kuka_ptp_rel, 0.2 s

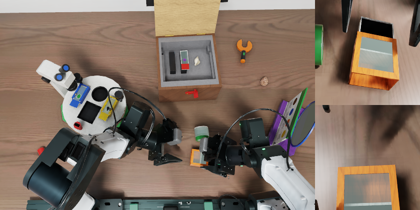R joints 9 67 19 -26 -43 -65, 163 -110 57, 11 70 -71, 98 -18 -3, 70. L joints -32 100 31 12 54 38, 188 -24 64, -15 -86 -48, -98 5 20, 78. Camera 19 23 914, 35 2 -94, 0 -100 -2

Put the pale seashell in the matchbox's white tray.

R: PTP_REL {A1 1.85, A2 1.75, A3 10.14, A4 -4.32, A5 5.25, A6 11.62}
R: GRIP(65.2)
L: PTP_REL {A1 0.18, A2 0.76, A3 -2.58, A4 5.75, A5 0.17, A6 3.27}
